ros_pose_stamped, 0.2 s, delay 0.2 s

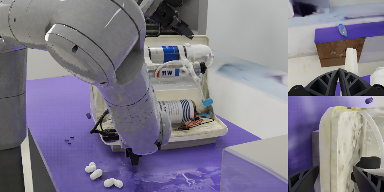R 316 -103 51, 24 85 -47, 15 45 88, 46. L 612 82 283, 80 -17 -57, -20 -98 0, 10. Camera -54 -954 468, 41 86 -31, 90 -43 1
right_pose: {position: {x: 0.3159, y: -0.1033, z: 0.0505}, orientation: {x: 0.129, y: 0.848, z: 0.509, w: 0.066}}
right_gripper: {position: 0.0463}
left_pose: {position: {x: 0.6124, y: 0.0818, z: 0.2827}, orientation: {x: 0.883, y: -0.090, z: 0.459, w: 0.048}}
left_gripper: {position: 0.0103}

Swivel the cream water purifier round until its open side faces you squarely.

right_pose: {position: {x: 0.3168, y: -0.1015, z: 0.0568}, orientation: {x: 0.127, y: 0.848, z: 0.510, w: 0.066}}
right_gripper: {position: 0.0458}
left_pose: {position: {x: 0.6126, y: 0.0818, z: 0.2914}, orientation: {x: 0.883, y: -0.089, z: 0.459, w: 0.048}}
left_gripper: {position: 0.0000}
